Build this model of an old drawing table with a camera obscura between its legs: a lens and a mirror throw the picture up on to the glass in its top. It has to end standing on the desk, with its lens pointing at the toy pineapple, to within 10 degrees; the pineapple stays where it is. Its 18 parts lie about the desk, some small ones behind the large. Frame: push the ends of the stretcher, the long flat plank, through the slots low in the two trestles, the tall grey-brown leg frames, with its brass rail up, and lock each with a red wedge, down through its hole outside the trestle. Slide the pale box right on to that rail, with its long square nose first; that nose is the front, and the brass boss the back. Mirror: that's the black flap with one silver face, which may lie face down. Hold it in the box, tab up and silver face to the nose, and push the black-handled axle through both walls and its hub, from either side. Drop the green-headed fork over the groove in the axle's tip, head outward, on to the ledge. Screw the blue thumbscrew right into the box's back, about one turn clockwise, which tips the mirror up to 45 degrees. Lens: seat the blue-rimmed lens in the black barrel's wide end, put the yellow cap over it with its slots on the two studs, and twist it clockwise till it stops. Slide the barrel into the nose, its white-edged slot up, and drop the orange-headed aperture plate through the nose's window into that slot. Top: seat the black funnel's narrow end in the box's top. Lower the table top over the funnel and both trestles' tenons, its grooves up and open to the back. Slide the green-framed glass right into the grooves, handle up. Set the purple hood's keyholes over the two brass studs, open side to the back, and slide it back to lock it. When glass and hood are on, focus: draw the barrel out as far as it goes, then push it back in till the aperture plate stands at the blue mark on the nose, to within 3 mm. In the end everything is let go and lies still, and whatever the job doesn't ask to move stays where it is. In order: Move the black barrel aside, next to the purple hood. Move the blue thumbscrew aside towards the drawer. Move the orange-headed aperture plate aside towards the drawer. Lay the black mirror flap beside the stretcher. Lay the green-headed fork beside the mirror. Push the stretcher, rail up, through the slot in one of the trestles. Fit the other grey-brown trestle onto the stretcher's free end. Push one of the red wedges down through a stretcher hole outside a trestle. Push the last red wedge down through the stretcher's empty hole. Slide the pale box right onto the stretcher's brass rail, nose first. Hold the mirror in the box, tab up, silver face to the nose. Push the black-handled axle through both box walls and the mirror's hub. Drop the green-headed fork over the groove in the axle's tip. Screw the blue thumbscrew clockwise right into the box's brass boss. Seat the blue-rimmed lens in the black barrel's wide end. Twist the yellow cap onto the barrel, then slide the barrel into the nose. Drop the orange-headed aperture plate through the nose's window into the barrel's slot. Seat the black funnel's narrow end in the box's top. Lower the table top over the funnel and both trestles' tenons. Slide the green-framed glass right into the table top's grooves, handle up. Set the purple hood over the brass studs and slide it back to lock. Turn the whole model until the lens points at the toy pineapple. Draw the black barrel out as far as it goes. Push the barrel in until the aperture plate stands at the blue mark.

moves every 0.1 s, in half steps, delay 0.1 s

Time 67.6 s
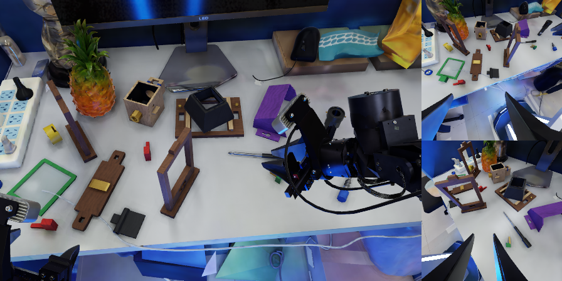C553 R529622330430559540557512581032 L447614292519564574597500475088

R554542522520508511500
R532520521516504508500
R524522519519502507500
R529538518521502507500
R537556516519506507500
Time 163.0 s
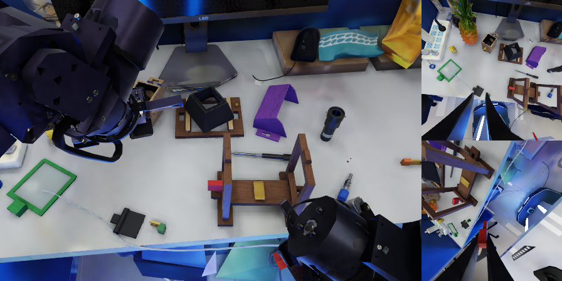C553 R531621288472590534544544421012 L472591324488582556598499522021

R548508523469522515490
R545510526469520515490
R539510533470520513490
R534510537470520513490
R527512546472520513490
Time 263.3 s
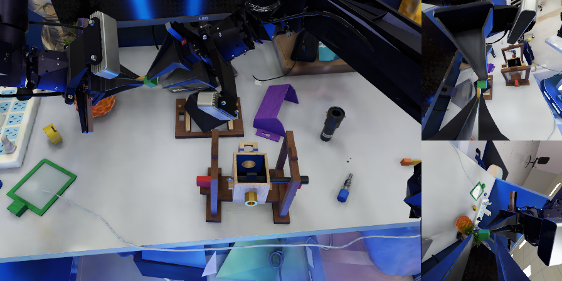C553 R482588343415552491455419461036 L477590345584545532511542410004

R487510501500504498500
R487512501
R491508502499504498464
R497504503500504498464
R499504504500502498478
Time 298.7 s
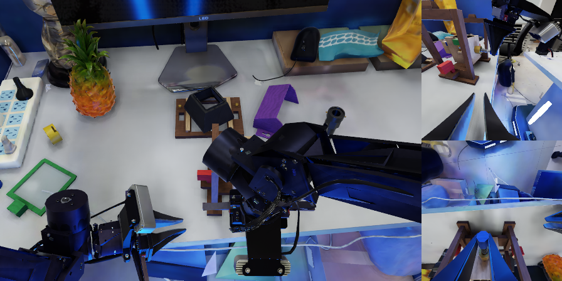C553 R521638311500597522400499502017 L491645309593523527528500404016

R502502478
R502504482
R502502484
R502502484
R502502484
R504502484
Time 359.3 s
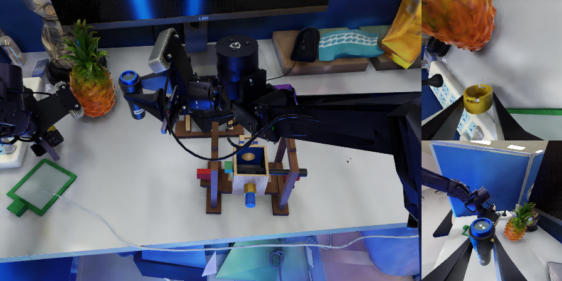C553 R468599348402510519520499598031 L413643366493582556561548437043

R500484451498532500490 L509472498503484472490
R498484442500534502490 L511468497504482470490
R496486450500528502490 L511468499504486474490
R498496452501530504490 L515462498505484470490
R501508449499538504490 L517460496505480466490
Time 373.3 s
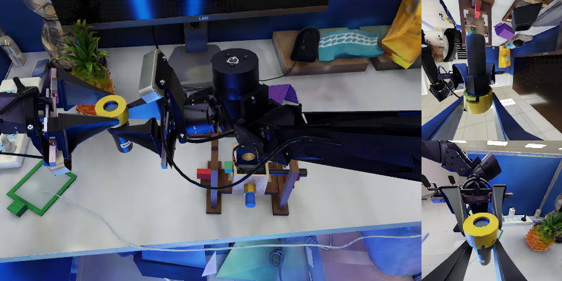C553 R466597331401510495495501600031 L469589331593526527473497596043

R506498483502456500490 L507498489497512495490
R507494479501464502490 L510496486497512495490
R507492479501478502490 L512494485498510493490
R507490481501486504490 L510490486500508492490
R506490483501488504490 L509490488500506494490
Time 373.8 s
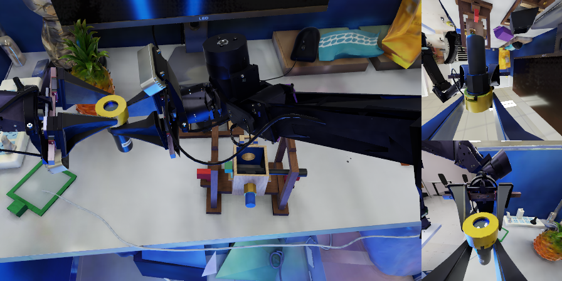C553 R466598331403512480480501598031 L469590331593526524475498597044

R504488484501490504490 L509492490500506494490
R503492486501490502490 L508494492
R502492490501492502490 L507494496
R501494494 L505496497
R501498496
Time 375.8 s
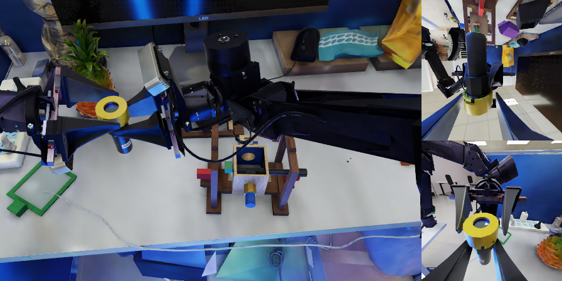C553 R467596329403510476476499597031 L470589329595524521479499598055

L441488487502498500500
L446488486
L469494484511506507490
L488498481519510513490
L491504477528510521479
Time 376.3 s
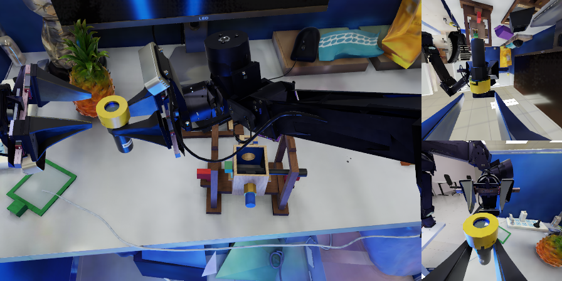C553 R467596329403510476476500597031 L461587327594527522479492598047

L495508480532510527484
L501506482536512530490
L505508481536512528500
L507510481536512528500
L508512484536512528500
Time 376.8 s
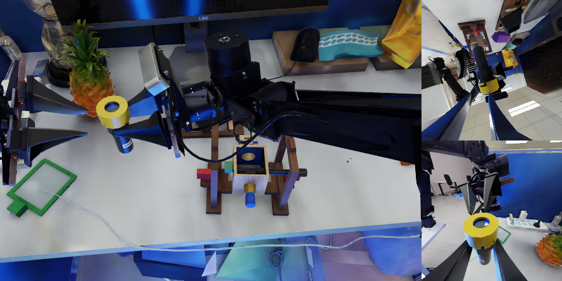C553 R467596329403510476476500597031 L461589323588541523491465593030

L510514486536512528500
L512514486536510528500
L512514486538510528500
L514516487538512528500
R506490524489506493490 L515518489539512526500
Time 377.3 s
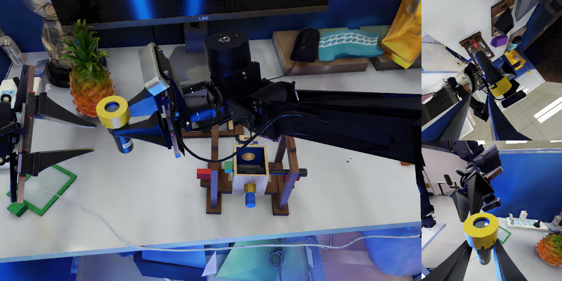C553 R467596329403510476476500597031 L464593319581552528509442581030

R512482550477514486490 L515518489539512526500
R520482567468520479490 L517518492541510527500
R523496570465520477490 L518518492540510529500
R525510562463520476490 L520518495540510529500
R526514558462520478490 L522518495541510527500
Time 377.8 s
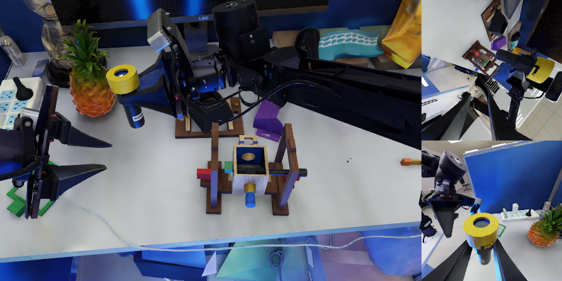C553 R471592343403519487491522597031 L468598315572558537529426561030

R527516554462518478490 L522520495541510527500
R530518553462518480490 L523520498541510527500
R535524548462518480490 L525520498541510527500
R538528547464520480490 L525518498541508527500
R541532543464520480490 L527518499543508527500
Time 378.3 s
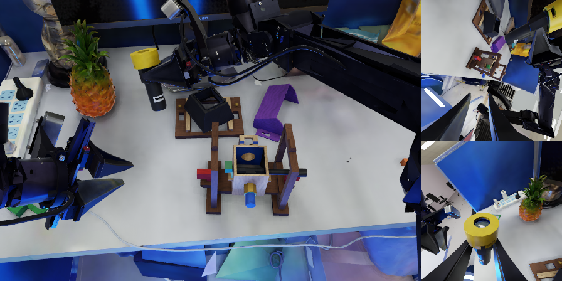C553 R479595355405532495511548587031 L475605311564561547549420536030

R542534539464518480490 L529518501543508527500
R543540536461518482490 L531520502543506527500
R545544532461518482490 L531518502543504527500
R548548529461520482490 L531518502543504527500
R549548525463520482490 L532516504543504527500
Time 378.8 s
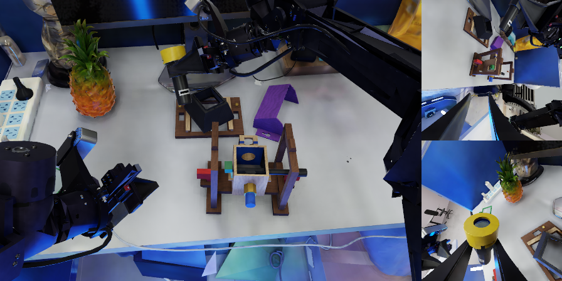C553 R489603365411545499533566567031 L483612309555558560567426510030

R550552521463518484490 L534518505543502527500
R553556520463518484490 L534518505543502525500
R554562516461518484490 L536520505541500525500
R553562511463518484490 L535518507541500525500
R532542504474512489490 L523506508530498518500
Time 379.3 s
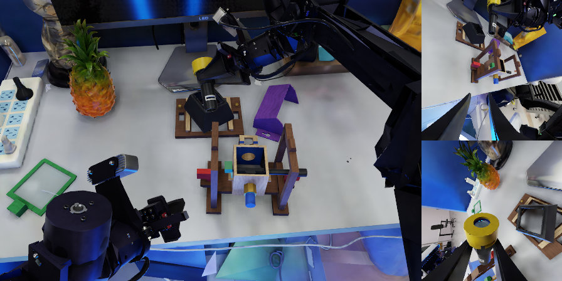C553 R502615370418557499552576540031 L492619307547549573580442488030

R532542502475512492490 L521506507529498518500
R538548504473514491490 L527510507532496519500
R532544502477510492490 L524512502525498517500
R539552502474512489490 L524508504527496517500
R540552498471514491490 L527510507532494519500
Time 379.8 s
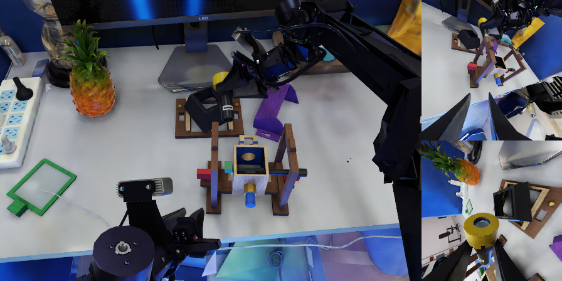C553 R511625372422563497561576521031 L497623307541541582587456478030

R533548494475512494490 L526514503527496517500
R537554493473512491490 L523508506527494517500
R541560494471512491490 L527506509530492518500
R537556493473512491490 L528508505527492517500
R520532493484506496490 L531506508529490518500
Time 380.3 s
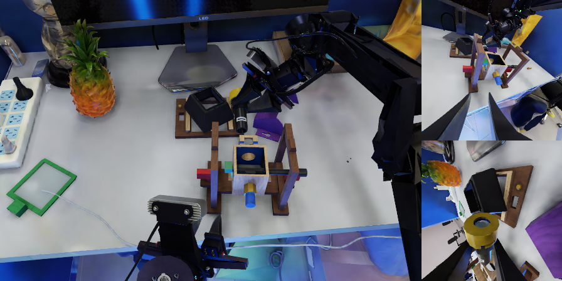C553 R520637371427568492569573500031 L505630307534531589593475473030

R503508495494502500490 L535510509534488521500
R496502493 L523506506525490517500
R496502493 L519500507523490514500
R497502495 L520498511524488512500
R497500497 L523510506521488516500
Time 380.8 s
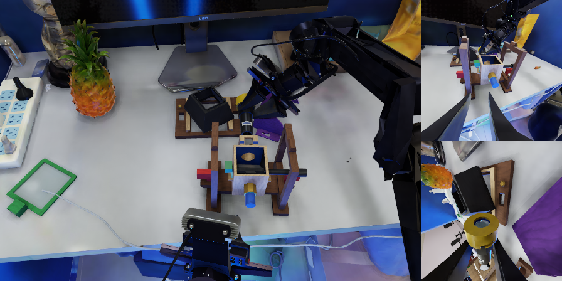C553 R521638371428569492569572497031 L513634309524517596597494477030

R497500497 L514502503514490510500
R497500497 L509498506513490507500
R497500497 L509498506510490509500
L511502505510492509500
L509502504510492509500
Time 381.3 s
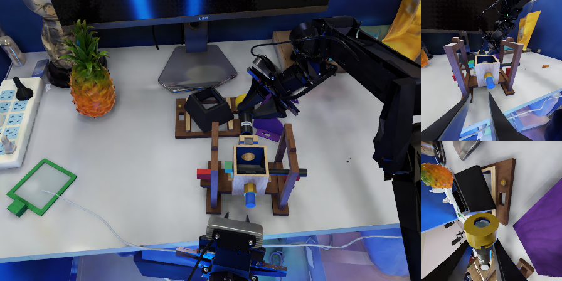C553 R521638370427568492569573497031 L516635310518511598598503481030

L509502504510492509500
L509502504510490509500
L508500502509492506500
L500498500505496503500
L498494500
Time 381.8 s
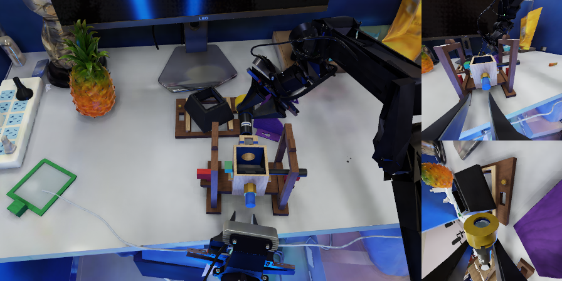C553 R521638370427568491568573497031 L518636311514507599599510486030

L498496500
L496498499
L496498499
hold
hold
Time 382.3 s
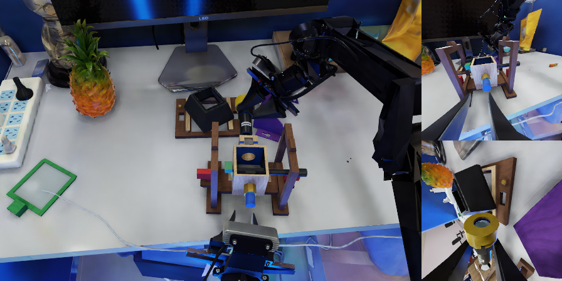C553 R521638370427568491568573497031 L518635311513506599599509486030

hold
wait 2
L507502504501496502500
L511504507504492507500
L513504507506490510500
L513502507506490510500
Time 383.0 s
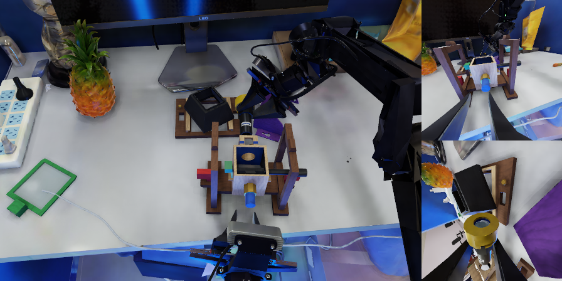C553 R521638370427568491568573497031 L519637312508504600599514492030

L512500509506492508500
L512500509508492508500
L507500506505494505500
hold
L502496500
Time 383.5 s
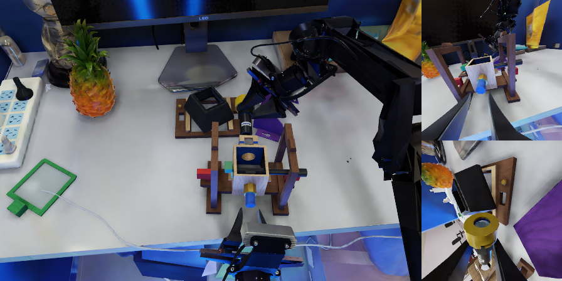C553 R521638370427568491568573497031 L521637314503501600598518497030

hold
hold
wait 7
R500500494 L502500500500502500478
R501500488501500502490 L504500501502502500478
R501498490 L504498501502502500487
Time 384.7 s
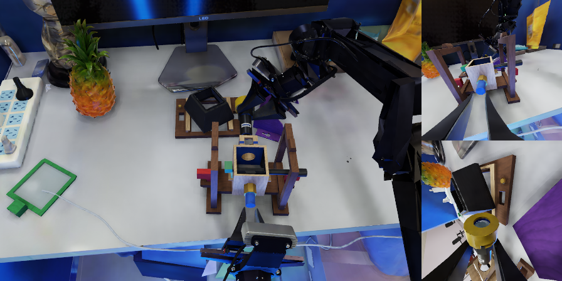C553 R521640369427568490569573496031 L521637314503501600598518497009

R499488496505500503490 L501500502
R502488492505500503490 L501502502
R501490494 L501502504
R500490500 L500502506
R500490502 L499500506
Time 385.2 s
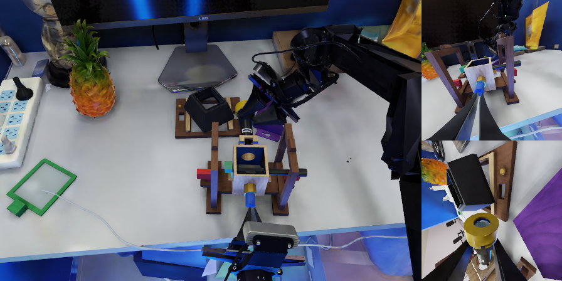C553 R521639367426567491567574497031 L522637314504500600598518496006

R500492502
R500492502
R500490502
R500492500
R500496500
hold
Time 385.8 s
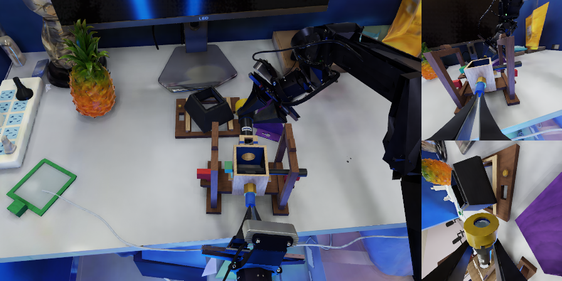C553 R521638367426567492567574498031 L521637315504500600598518496006

hold
hold
hold
hold
hold
hold
hold
R502500499
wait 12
R501498496
R501498494
R498498491
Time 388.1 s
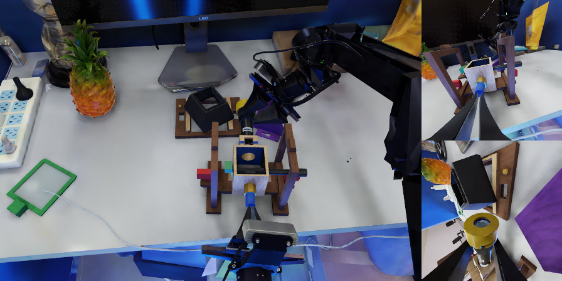C553 R521638366426567491567574497031 L521637315504500600598518496006

R496500491501500502490
R496500493
R498502491
R498500491
R498500491
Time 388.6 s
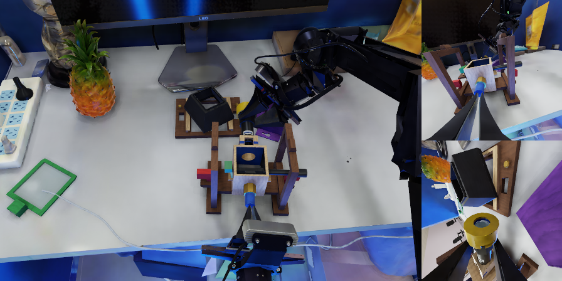C553 R521638364425566492566575498031 L521637315504500600598518496006

R499502496
hold
hold
hold
hold
hold
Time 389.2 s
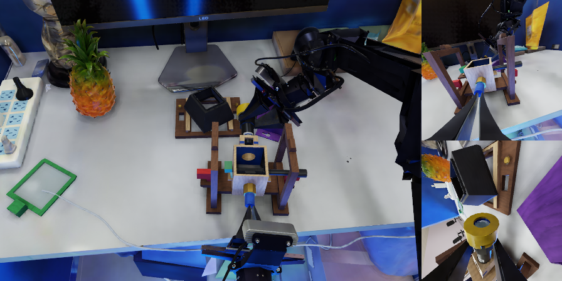C553 R521638363425566492566575498031 L521637315504500600598518496006

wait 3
R499502496
R501502490
R501500488
R502500486
R500500485
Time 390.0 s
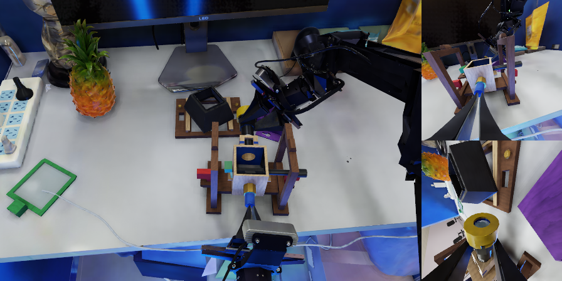C553 R521638361425566492566575497031 L521637315504500600598518496006

R500500485
R500500485
R502500486
R500500492
R500500492
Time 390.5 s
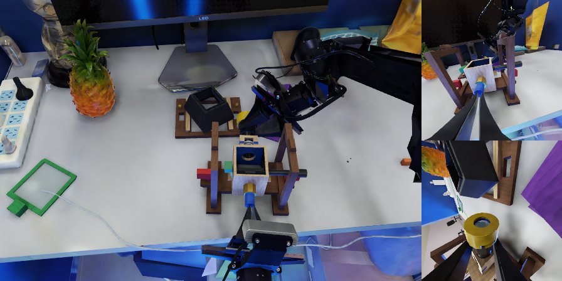C553 R521638358425566492566575497031 L521637315504500600598518496006

R501502488
R500500492
hold
hold
hold
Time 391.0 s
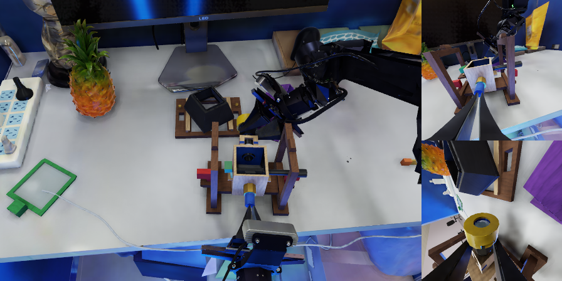C553 R521638356425566492566575498031 L521637315504500600598518496006

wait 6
R502500500500502500514 L499502479
R502500500500502500510 L498502458
R524482502498502500508 L501498465
R548466504499502498500 L500492485
R547468504 L496490501
R540486498491508487490 L496490501
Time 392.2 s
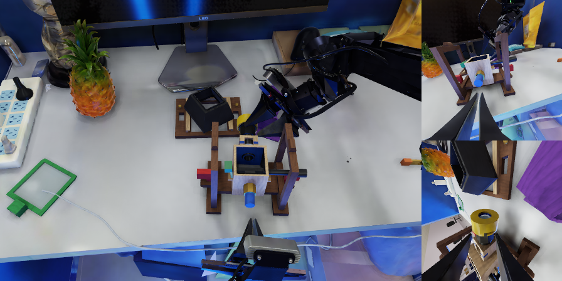C553 R527633357425566494567575496040 L522639310505500600598519495006

R535504492481512477490 L498490501
R541510492477518469491 L498490501
R543514492475522467500 L498494500
R544518490476524465500 L498496500
R543516492476524465500
